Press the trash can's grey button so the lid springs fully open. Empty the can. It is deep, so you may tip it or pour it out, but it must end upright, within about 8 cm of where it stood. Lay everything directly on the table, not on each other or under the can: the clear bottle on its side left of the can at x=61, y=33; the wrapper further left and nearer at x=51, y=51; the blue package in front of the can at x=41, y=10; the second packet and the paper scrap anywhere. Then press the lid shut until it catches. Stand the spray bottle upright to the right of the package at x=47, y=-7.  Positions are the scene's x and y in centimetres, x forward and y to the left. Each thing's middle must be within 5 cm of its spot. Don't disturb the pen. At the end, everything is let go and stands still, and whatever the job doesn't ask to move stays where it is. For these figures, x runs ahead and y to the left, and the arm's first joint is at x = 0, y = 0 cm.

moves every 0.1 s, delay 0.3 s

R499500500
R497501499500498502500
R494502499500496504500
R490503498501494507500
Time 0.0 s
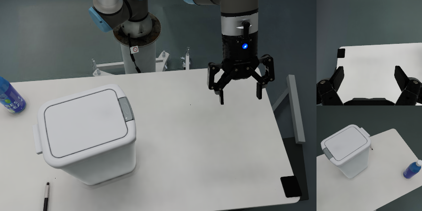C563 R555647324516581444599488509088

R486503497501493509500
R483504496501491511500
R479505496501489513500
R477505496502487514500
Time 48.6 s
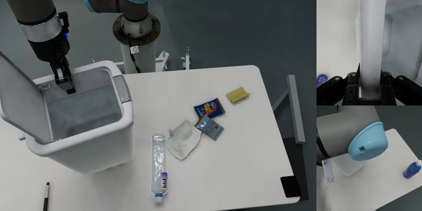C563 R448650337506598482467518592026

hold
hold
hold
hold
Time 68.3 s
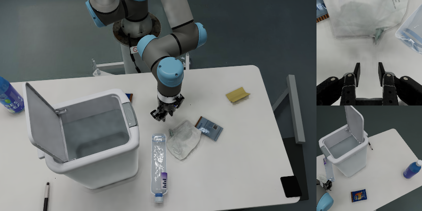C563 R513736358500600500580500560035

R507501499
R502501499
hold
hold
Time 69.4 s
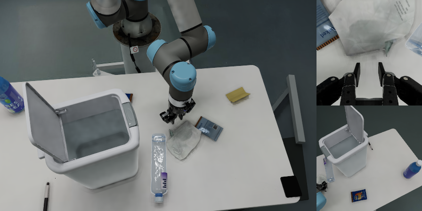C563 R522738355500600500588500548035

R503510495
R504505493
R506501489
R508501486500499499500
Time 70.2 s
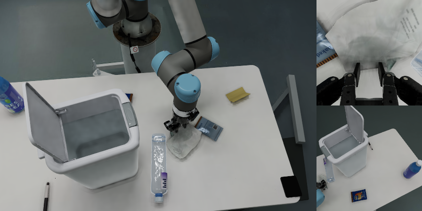C563 R526744350500600500588500548035

R506501490500498501500
R507500490500496501500
R510500487500495500500
R510500487500495500500
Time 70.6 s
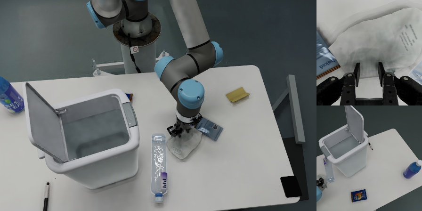C563 R529744345501600500587499549035

R510501487500496500500
R510501487500496500500
R508501490500497500500
R508501490500496500500
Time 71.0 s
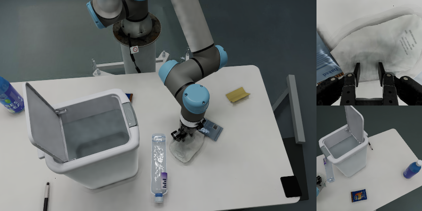C563 R532744340501600500585500553035

R508501490500495501500
R510500488500494501500
R510500488500494500500
R510500489500495500500
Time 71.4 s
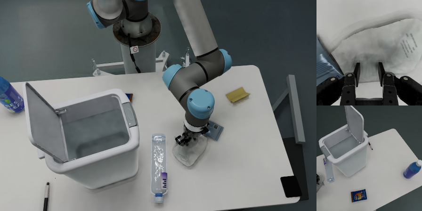C563 R536744336501600500582500557035

R509501489500496500500
R507501491501496500500
R505501493
R502500497
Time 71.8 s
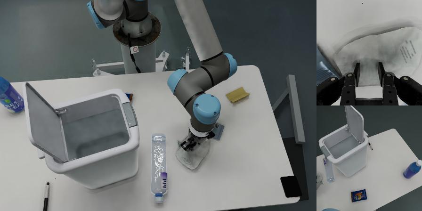C563 R539744332501600499578500563035

hold
R496483504
R494466507
R495468506
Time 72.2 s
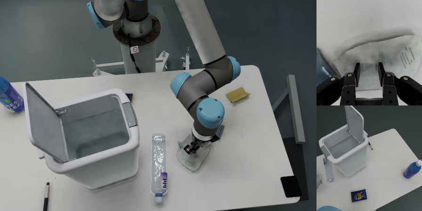C563 R541744330501600500576499565035

R497485503
hold
hold
hold
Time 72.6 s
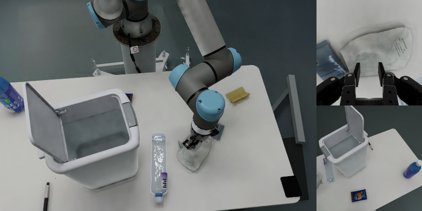C563 R540736331501600500576499565035

R500505500
R500511500
R500517500499500501500
R500519500
R500519500
R500516500
R504510497
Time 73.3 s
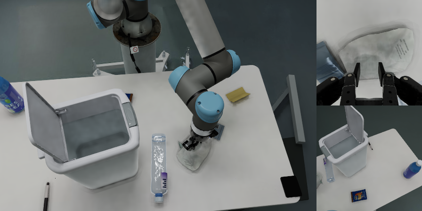C563 R540739331500600500576500565035

R508505493
R512503489
R512503488
R512503488
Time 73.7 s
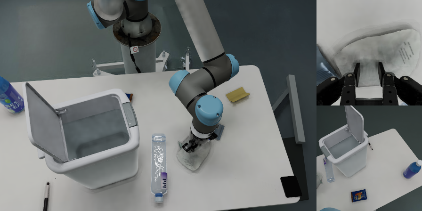C563 R540743331500600499576500565035

R510502491
R510502491
R511502491
R512502488
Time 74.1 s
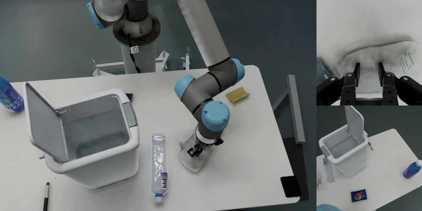C563 R545744326500600499576500565035

R512502489
R511502490
R510502492
R507502495
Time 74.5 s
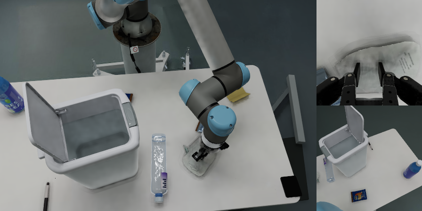C563 R548744322500600499576500565035

R503502497
R501502500
R498483503
R495464507
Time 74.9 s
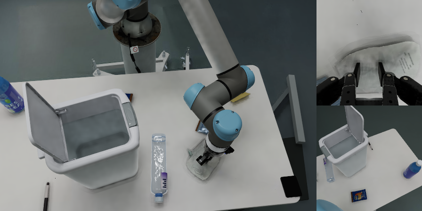C563 R551744320500600499576500565035

R495466506
R498483502
hold
hold
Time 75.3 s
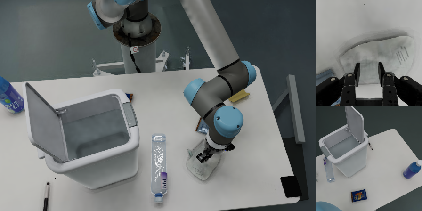C563 R550737321500600500576500565035

hold
R485488510498492500500
R469476521497485499500
R457465531495480499492
R458464530495480499492
R458465531494480499488
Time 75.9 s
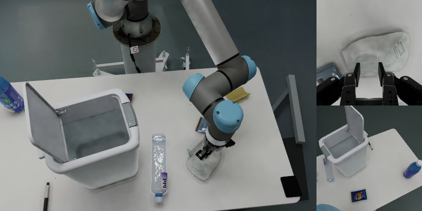C563 R548733323500600499573501569035

R457465530495479498495
R457466531495480498492
R459465530495480498500
R458466531495480499492
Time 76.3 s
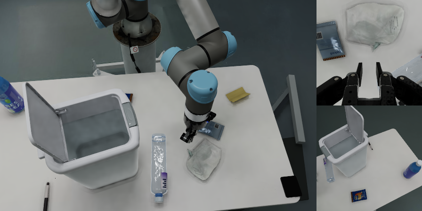C563 R532720334503600493553505585025

R458465530495480499500
R458466531495480499492
R458466531495480499500
R458466532495479498493
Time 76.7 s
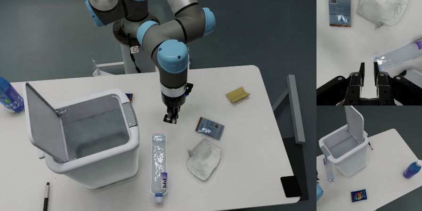C563 R516708344507599488530510595017

R458466532495479498500
R458466532495480498493
R458467531495480499500
R458466531495480499492
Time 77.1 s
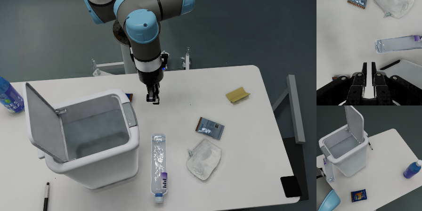C563 R501695355513598484505515599010

R458467531495480499495
R473479521497487499500
R488491509499494500500
hold
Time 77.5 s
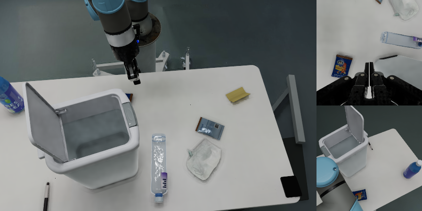C563 R488684364518597482484521596004

hold
hold
hold
R497498497
